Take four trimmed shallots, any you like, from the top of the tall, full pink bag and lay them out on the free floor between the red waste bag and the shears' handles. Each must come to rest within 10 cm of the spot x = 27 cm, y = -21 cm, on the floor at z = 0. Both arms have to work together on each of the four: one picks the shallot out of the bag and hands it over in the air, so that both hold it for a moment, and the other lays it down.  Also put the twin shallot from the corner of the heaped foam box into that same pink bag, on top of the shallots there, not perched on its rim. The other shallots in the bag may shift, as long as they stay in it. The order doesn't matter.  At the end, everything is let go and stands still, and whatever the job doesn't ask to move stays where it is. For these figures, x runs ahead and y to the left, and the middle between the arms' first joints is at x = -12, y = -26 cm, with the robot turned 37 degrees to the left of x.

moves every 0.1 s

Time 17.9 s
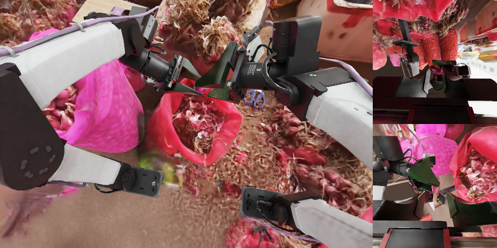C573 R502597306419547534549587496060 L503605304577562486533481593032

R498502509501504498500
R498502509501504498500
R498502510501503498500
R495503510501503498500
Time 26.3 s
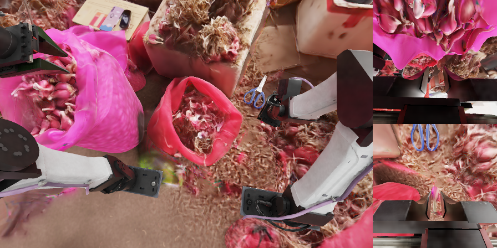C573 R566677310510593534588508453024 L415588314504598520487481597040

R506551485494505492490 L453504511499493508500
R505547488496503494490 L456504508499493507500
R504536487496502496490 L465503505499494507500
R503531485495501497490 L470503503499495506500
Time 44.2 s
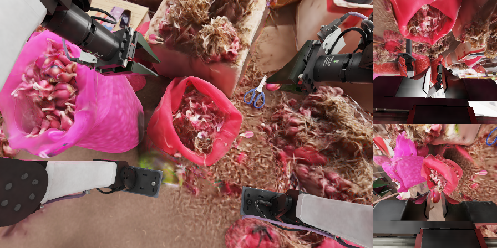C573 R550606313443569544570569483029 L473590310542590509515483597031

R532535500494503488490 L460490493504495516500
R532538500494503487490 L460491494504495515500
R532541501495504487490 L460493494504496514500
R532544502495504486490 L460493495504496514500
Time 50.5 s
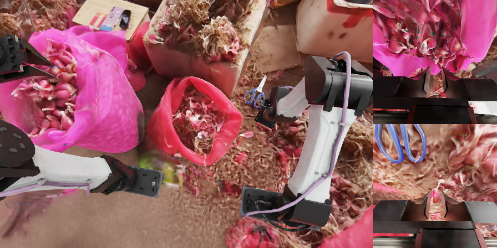C573 R575705315518594529586499449029 L400594314491597522479477595031

R500506500 L500519504
R500506501 L499521506
R501503504 L498516508
R501502504 L497513508
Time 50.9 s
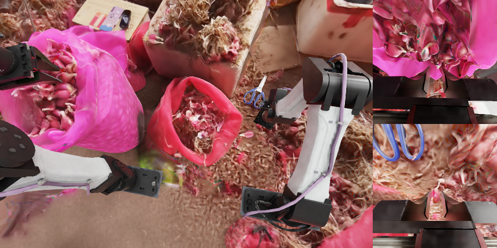C573 R574707313518594527586498449029 L400600314492598520478478595031

R501502505 L497512509
R501502505 L499512507
R501502504 L499512507
R501501503 L500509506
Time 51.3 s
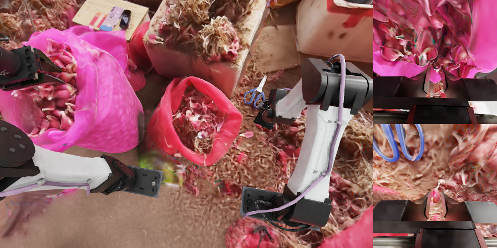C573 R574708314518594528586498449029 L399602314492597521479477595031

R501502504 L500509506
R501503504 L500509505
R501503504 L500509505
R501501503 L500507504
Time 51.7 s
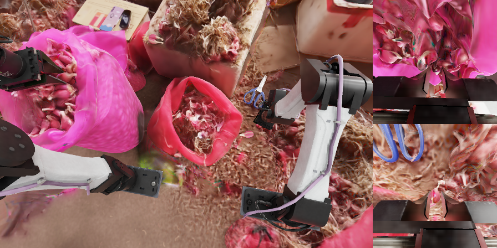C573 R574709314518594528586498449029 L399605315492597522479477595031

R501500503 L501505504
R501499504 L502504503
R501499504 L502504503
R501499503 L502504503500499500494
R500499503 L501503503500499500494
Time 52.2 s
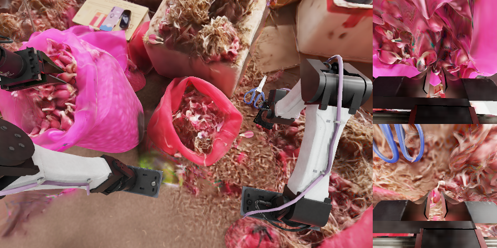C573 R575709314518594528586499449029 L399605315491597522479477595028

R500499502 L501503502500499500491
L500503502500499500495
L500503502
L500503502
L500503502
R500500500500500500520 L500503502500500500490
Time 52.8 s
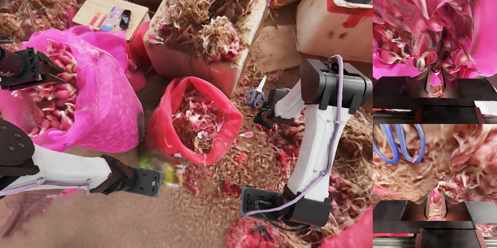C573 R575709315518594529586499449029 L399605315492597522478477595025

R500500501500500500520 L500503502
R500500500500500500518 L500503502
L500503502
L500503502
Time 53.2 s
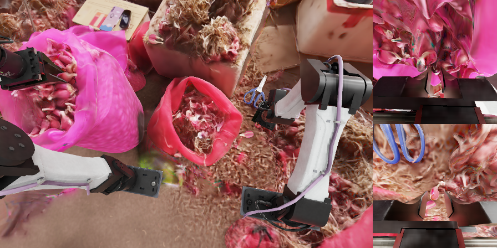C573 R575709315518594529586499449048 L399605315492597522478477595024

L500503502
L500503502
L500503502
L500503502
L500503502
L500503502
L500503502
L500503502
L500503502
L500503502
L500503502
L500503502
L500503502
L500503502
L500503502
R500489500 L500498501
R500479500 L500493500501500501490
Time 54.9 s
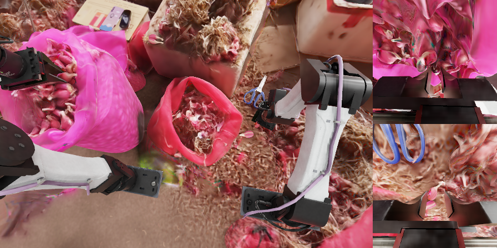C573 R575709314518594529586499449048 L399605315492597522478477595024

R500462499 L499481499502500501490
R501445501 L499469498503500502490
R502430508502499501500 L503457498505500503490
R502425509502499502500 L508449498506502503490
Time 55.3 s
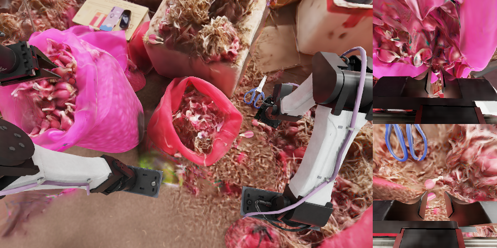C573 R575695315518593530586500449048 L397600317489596525479473594024

R500432502501498504500 L518456493504503501490
R497442494498497506500 L525462489502504499490
R497454488497496507500 L530468488501505499490
R497455486496495509500 L535473488501506498490
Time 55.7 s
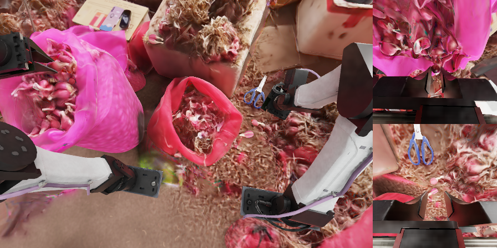C573 R575678319516593534586503450048 L400594317489596526481472594024

R497453486497494511500 L537476488501506497490
R496452489498493511500 L537478488501505497490
R496450491500493512500 L539481487500505496490
R494449492500492512500 L540484486499506495490
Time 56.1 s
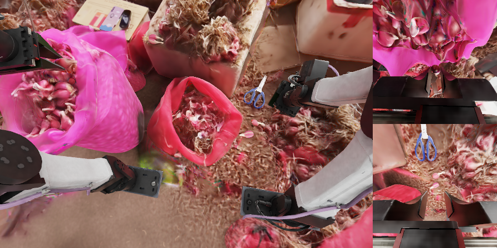C573 R575665317506594534587512453048 L410591317492596527488472595024

R494449493500492512500 L540487485499505494490
R494445497502492512500 L540489484498505494490
R492443498503492512500 L541489484498505493490
R492446498503492512500 L539488484499505494490
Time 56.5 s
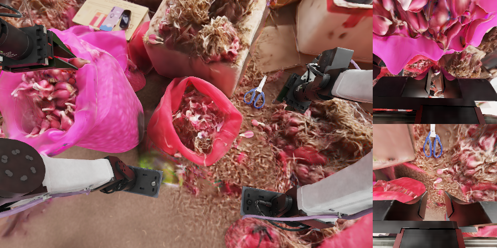C573 R575651317495593535588521457048 L420590316497596526493474596024

R487446495503492513500 L540488483498506493490
R482446494502492513500 L541488482498506493490
R481448492502492513500 L538488483498505493490
R477447493503492513500 L539489482497505492490
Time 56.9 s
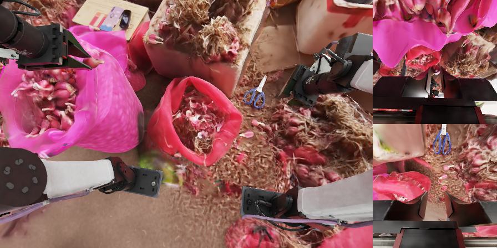C573 R571639317483592536587531462048 L430590316503597525499475597024

R473447492504493513500 L539489482497505491490
R472449490504493513500 L538490482497506491490
R470447491504493513500 L538490481497506491490
R468446492505493514500 L538489481497506490490
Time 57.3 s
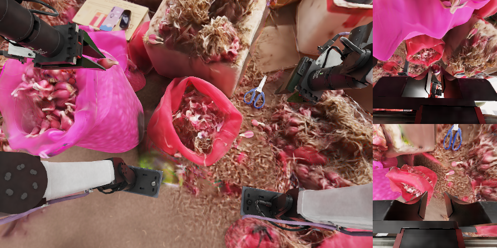C573 R566628315473589537585540466048 L440590315510597522504477597024

R467448493505493514500 L537488481497505491490
R465447491505493514500 L538488481496506490490
R464446491504493514500 L540488480496506490490
R466449491504494514500 L537489480496506490490
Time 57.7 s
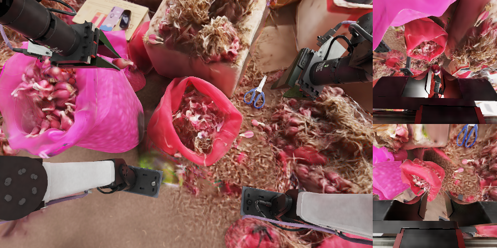C573 R558617314462584538583550473048 L450590314518596520510478597024

R462450490504494514500 L539491480495506489490
R460451488504495515500 L541493480495506488490
R466459489503496512500 L534492481495505490490
R465461490504497512500 L536495483495505487490
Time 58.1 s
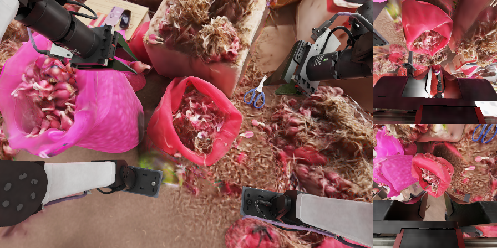C573 R549609312452580537579558478048 L461591312527595515516481597024

R463464490504497511500 L539497485495506485490
R457466488504496512500 L545502485494507482490
R455468487504496512500 L549502489496508481490
R456472485503497512500 L549503492496508480490
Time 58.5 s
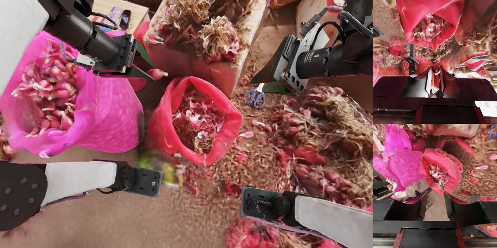C573 R537602310445575536575563482048 L473594308540592506521484596024

R457476486503498512500 L550503494496508479490
R457475489504498512500 L550503495495508478490
R458474491506498512500 L550503496495508478490
R458473492506498512500 L547503496496508477490
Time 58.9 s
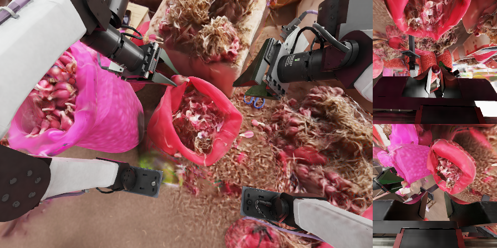C573 R526600307439572534571568483048 L485599306553585499527485595024

R459473492506497512500 L545504495496507477490
R460475494506498512500 L539506495496507476490
R462477495506498511500 L535506496497507476490
R467482498506499510500 L528504497498507478490
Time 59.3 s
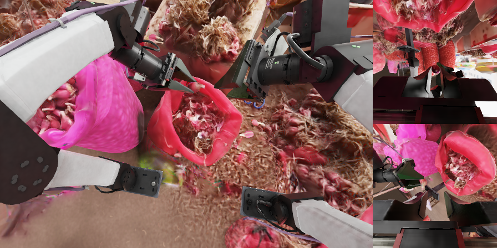C573 R513596304433566533566574486048 L497606304568573489531485594024

R471485501506499509500 L524501498499506480490
R478491505506500507500 L517494498500505484490
R482496507506500505500 L512489498501504488490
R488497508505501504500 L508487497501503491490
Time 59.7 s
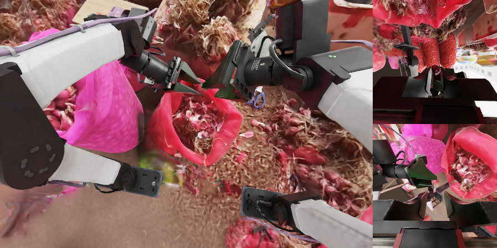C573 R506596305429562534562577489048 L501609305574566488531482593024

R490501508504501503500 L507487496500503493490
R492503508503501502500 L505488495500503494490
R492505507 L505489495499503495490
R493504506 L504490496499502496490
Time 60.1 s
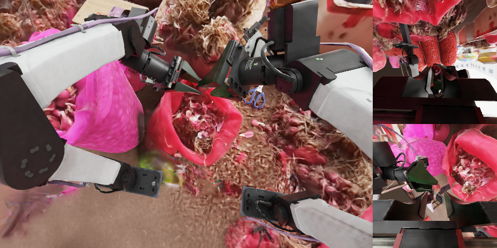C573 R504597306429561535562578489048 L502607305576563487532480593024

R493504505 L503492497499502497490
R493504505 L501494498
R493503504 L500495499
R495501504 L500497500
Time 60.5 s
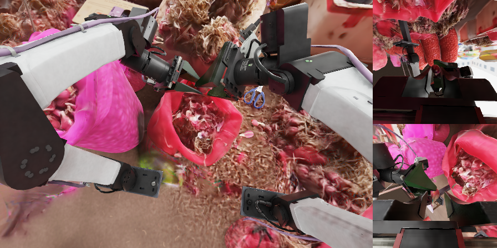C573 R502599307429561535562578489048 L503606304578561486533480592024

R497499503 L500498501
R499498502
R499498501
R499498501
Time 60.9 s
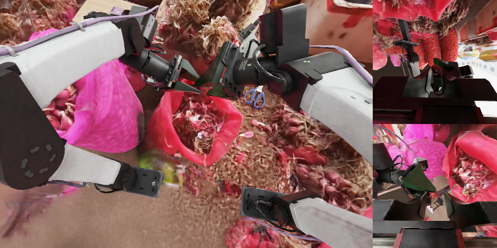C573 R502600308429561536561578489048 L503605304578561485533480592024

R499498500
R499497500
R499497500
R499497500
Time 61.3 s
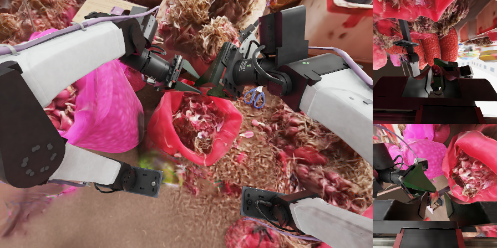C573 R502600308429560536561578489048 L503606304577561485533481592024

R499497500
R499496500
R499496500
R499497500
R500497500
R500497500
R500497500
R499497500
R500497500
R500497500
R500497499
R500498499
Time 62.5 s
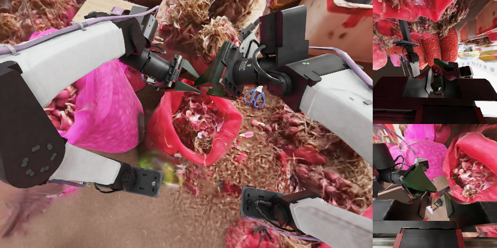C573 R501599308429560537561579491048 L503606304577562485533480592024

hold
hold
hold
hold
R500501498499499500460
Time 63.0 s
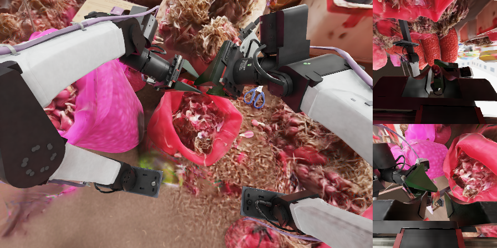C573 R501599308428559537561579491040 L503606304577562485533480592024

R500501499499499500460
R500501499499500499469
R500501499499500499476
R501502499499500499476
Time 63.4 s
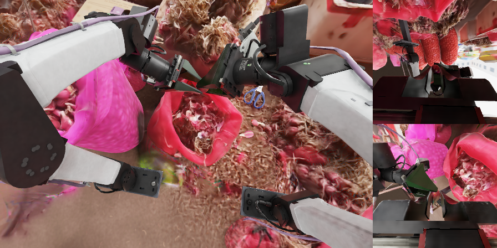C573 R501599308428559537561579491026 L503606304577562485533481592024

R501501499499500499476
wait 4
L500500499500500500516
L500500499500500500516
L500500500500500500513
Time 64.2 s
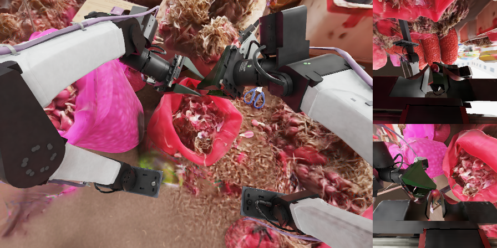C573 R502600307429561535561578489026 L503606304577562485533481592039

R499498503
R499497505
R499497505
R505493502 L496495501502499503500
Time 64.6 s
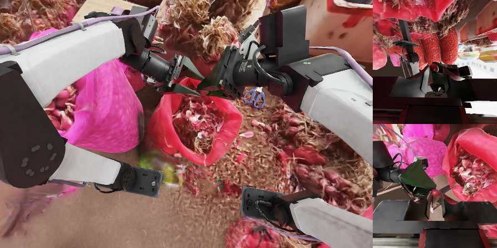C573 R501599307429561535561578489026 L503606304577562485533481592039

R511489498 L493491501503498505500
R521486496501501500490 L487485503506497509500
R529483493500501499490 L481480506508497513500
R536488496498501498490 L475479508509496516486
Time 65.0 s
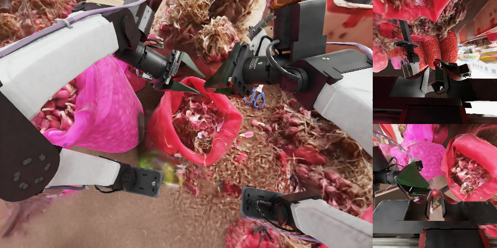C573 R508596307431561538562577489026 L501600305574566489533477592037

R538496497496501496490 L469482509508496518486
R539507500493501494490 L463488508506496519490
R540514501491501493490 L460491508506496519500
R540521504489501492490 L459492507506497519500
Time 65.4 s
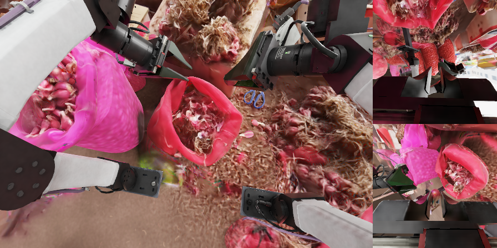C573 R520594311436566540567573485026 L493594309565576498532475591025

R541526504487501492490 L458492506506498519500
R541528504487502491490 L459490506507498518500
R541528504488503490490 L458491506507498518500
R538533503488503490490 L458491506506498518500
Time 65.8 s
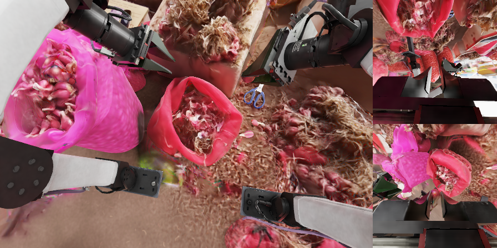C573 R531599315443573537571567479026 L483591312556583504532474591025

R535538502488504489490 L457490507506498518500
R531545501488504489490 L457490507506498518500
R529548501488505489490 L457492507506498518500
R528550501489506489490 L457495507505499518500
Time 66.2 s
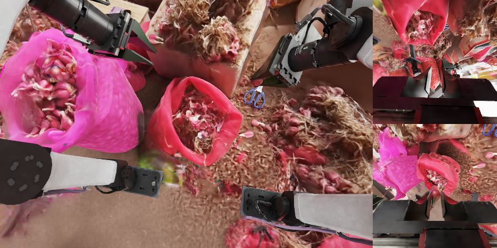C573 R540610317453582532577556470026 L472585315543589513533471590025

R528553501489507489490 L456497508504499518500
R529555503490507488490 L455499509504499517500
R529558502490507488490 L454503510503499516500
R529560501489507488490 L454508511501499516500
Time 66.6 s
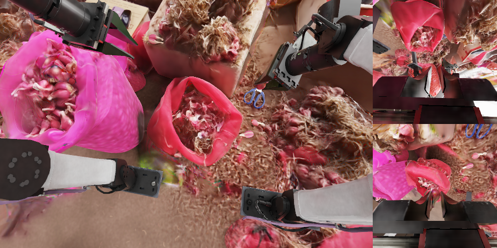C573 R547622320464589529581545463026 L461582318533592520534468588025

R528559499490508488490 L454510512501500515500
R526559498490508488490 L454510513501500515500
R523560497490508488490 L454509513502500515500
R519561495491509488490 L454508513502500515500
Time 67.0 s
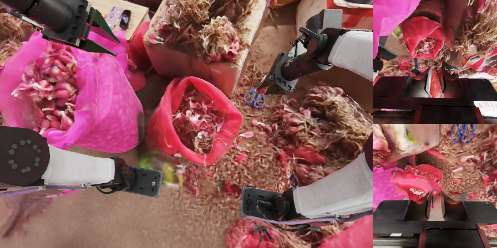C573 R552634322474593526584535458026 L451582320525594523535469588025

R514563493491510489490 L453508513502500515500
R510563490491510489490 L452508515502500514500
R506563492491509489490 L452508516502500514500
R504563491492509489490 L452508517503500514500
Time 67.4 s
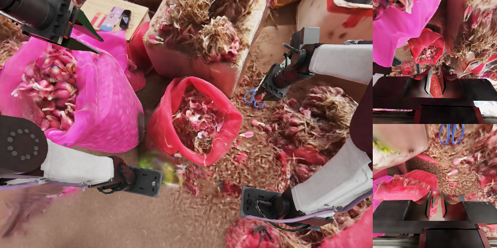C573 R555651323486597521584523451026 L439582323516595526537470588025

R505562490492510488490 L452508517503501515500
R506562488492510488490 L451508518503501514500
R507562488492510488490 L450508520504500514500
R507562487492510488490 L449508521504500514500
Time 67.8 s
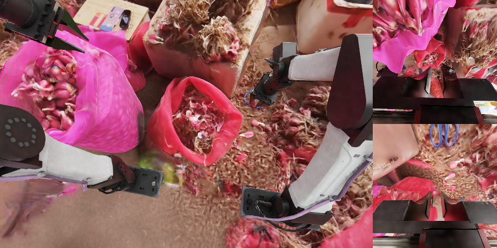C573 R555666323496598517583512445026 L428583325510596527539471587025

R507560487492510488490 L449508521504500514500
R507558490494509489490 L448507522504500514500
R507555494496508491490 L448508522504500514500
R508554495498507493490 L448508522504500514500
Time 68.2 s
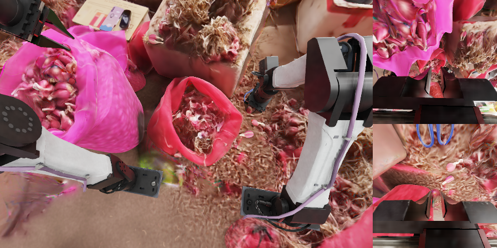C573 R555682322505599512581503441026 L417584328504595530541471587025

R507552494498506494490 L450507521504500514500
R506541492498505496490 L458506518503500512500
R505536491498504496490 L462506516503500511500
R505532491498503497490 L465506515502500511500
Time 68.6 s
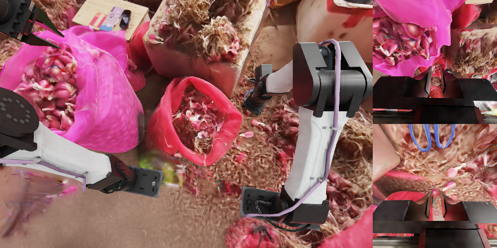C573 R556692323507599513580502439026 L410584331499595532543471585025

R505532490498503497490 L466506514502499510500
R504531487496503497490 L467506514502499510500
R504526484496503497490 L471506513502499509500
R504524485496503498490 L472505513502498509500
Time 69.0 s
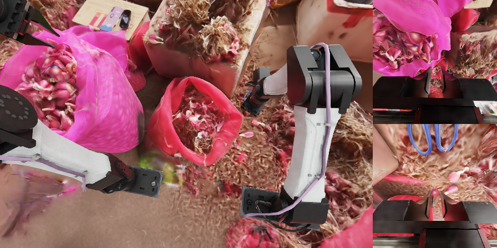C573 R556697324507599514580503439026 L406584332497594533544471585025

R504522485496503498490 L472505513502498509500
R504523484496503498490 L472505512501498509500
R504524482495503498490 L471506512501498509500
R504524482495503498490 L472506512501498509500
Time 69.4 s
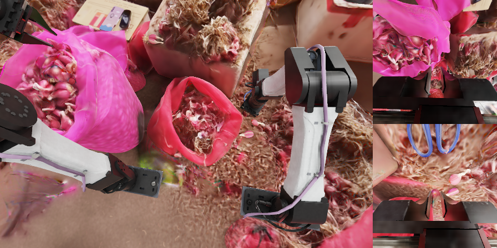C573 R556700324507599514580503439026 L404584333496594534545471585025

R504522482495503498490 L474506511501498508500
R504519482495503498490 L475506510501498508500
R504516482495503498490 L477505510501498508500
R504515482495503498490 L478505510501498507500
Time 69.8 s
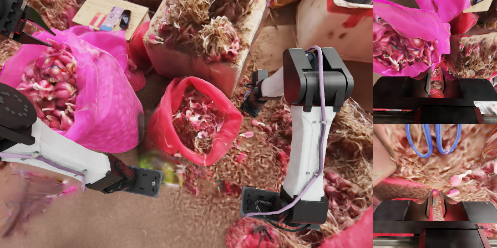C573 R556701324507599515580503439026 L403584333495594534545472584025

R504515482495503498490 L478505510501498507500
R504515481495503498490 L478505510501498507500
R504513482495503498490 L481505508501498506500
R503508487497502498490 L488503505500499505500
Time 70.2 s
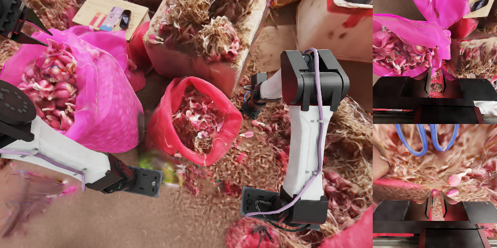C573 R556705322509599512579500438026 L399586335491594534545473585025

R502503491 L494500503501499503500
R501501494 L498500501
R501501494
R500500497
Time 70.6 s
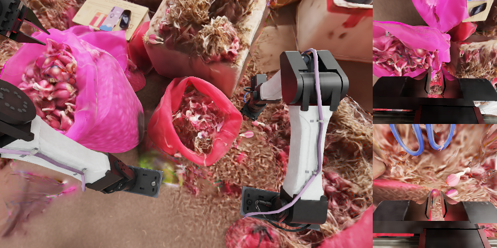C573 R557705321510599511578499437026 L397586336488593535546474585025

R500500498 L502501498
L502501498
L502501498
L502501498
L502501498
L502501498
L502501498
L502500499
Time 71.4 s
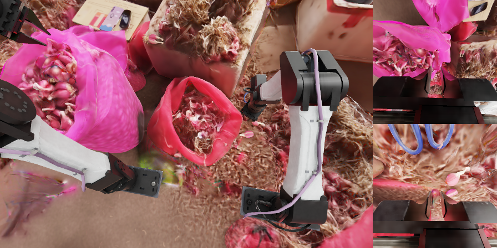C573 R557705320510599511578499437026 L397586335488593535546474585025

L502499499
L502498499
L501498499
L501498499
L501498499
L501498499
R500502500 L501504502
R500505500 L500509504
R500509500 L499517508
R499514500 L497520512502499500500
